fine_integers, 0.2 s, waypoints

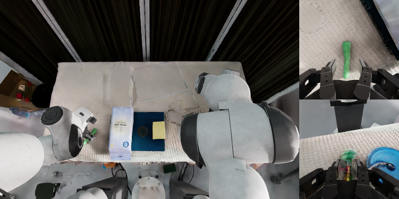R 372 -306 27, -73 13 -67, 16 99 1, 30. L 312 323 56, -1 0 -100, -52 -86 1, 46. Camera 185 6 879, 38 2 -93, 6 -100 1
37165,-30621,2726,-1870,-23027,-906,2998,31184,32319,5563,30231,-8386,-64,4574

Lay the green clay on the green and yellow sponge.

37157,-30655,2723,-1879,-23018,-914,3007,31059,32676,5331,30284,-8254,8,4627
